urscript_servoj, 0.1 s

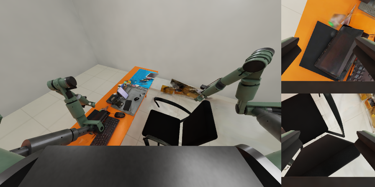R joints 138 -50 -80 -119 62 142 1, 508 -449 288, 33 0 -94, 61 -76 21, 75. L joints 46 107 -111 -119 28 139 17, 497 459 164, 24 1 -97, 1 -100 -1, 75. Torso joints 688. Base. Camera 104 -1 753, 69 1 -73, 0 -100 -1
servoj([2.4061, -0.8775, -1.3954, -2.0689, 1.0884, 2.4719, 0.0244]) # right
rq_move(0) # right
servoj([0.8091, 1.8649, -1.9402, -2.0806, 0.4864, 2.4223, 0.2957]) # left
rq_move(0) # left
set_torso([0.688])
set_base([0.000, 0.000, 0.0000])

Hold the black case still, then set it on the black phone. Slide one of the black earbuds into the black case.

set_base([0.008, 0.005, -0.0037])
